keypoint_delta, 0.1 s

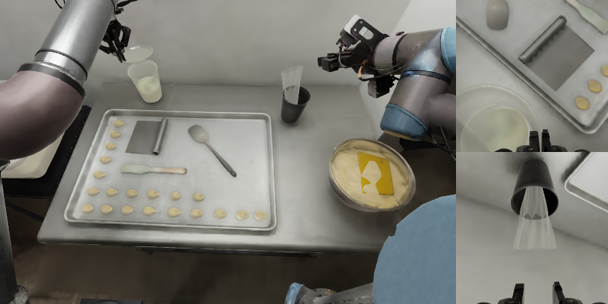R 267 433 565, -38 59 71, -89 -1 -46, 30. L -363 522 695, 8 99 -13, -79 -1 -61, 5. Camera 752, -1 85 53, 100 1 0

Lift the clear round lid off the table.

R495501505499497502500500501 L500501500505500503497500497
